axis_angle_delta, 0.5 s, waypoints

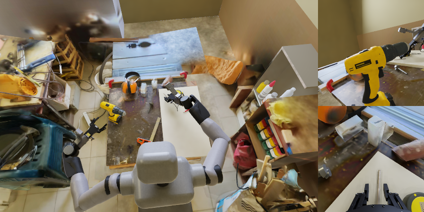R 636 -98 48, 62 42 -66, 58 -81 3, 29. L 444 386 105, 74 -67 -7, -67 -72 -17, 70. Camera -110 5 1260, 48 -2 -87, -9 -100 -3

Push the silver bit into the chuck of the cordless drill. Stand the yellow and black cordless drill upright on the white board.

right position: -4.9 8.0 3.7; rotation: -0.23 -0.14 0.96 26.8; gripper: 3.0
left position: 0.0 0.0 0.0; rotation: -0.92 0.11 0.37 0.1
